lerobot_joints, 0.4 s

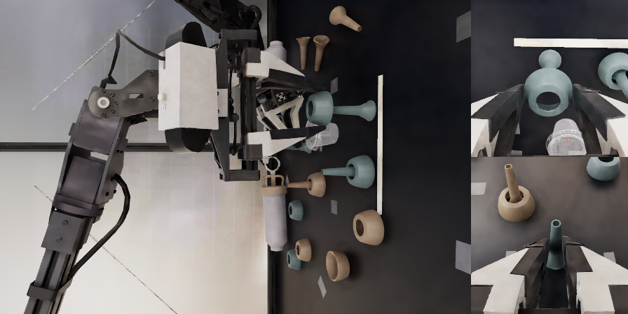R joints -37 27 35 -51 -43 23, 202 -10 31, -1 90 -44, 100 1 0, 9. L joints 2 34 -16 0 71 92, 21 -40 66, 0 -2 -100, -1 100 -2, 37. Camera -311 7 198, 99 2 -14, -14 0 -99
{"right_j1.pos": -37.5, "right_j2.pos": 27.4, "right_j3.pos": 34.9, "right_j4.pos": -51.4, "right_j5.pos": -43.3, "right_j6.pos": 23.3, "right_grip.pos": 16, "left_j1.pos": 2.3, "left_j2.pos": 33.6, "left_j3.pos": -16.0, "left_j4.pos": -0.2, "left_j5.pos": 71.4, "left_j6.pos": 92.1, "left_grip.pos": 63}

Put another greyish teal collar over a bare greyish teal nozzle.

{"right_j1.pos": -37.5, "right_j2.pos": 27.5, "right_j3.pos": 34.9, "right_j4.pos": -51.3, "right_j5.pos": -43.3, "right_j6.pos": 23.1, "right_grip.pos": 0, "left_j1.pos": 2.3, "left_j2.pos": 34.5, "left_j3.pos": -16.1, "left_j4.pos": -0.2, "left_j5.pos": 71.6, "left_j6.pos": 92.0, "left_grip.pos": 45}
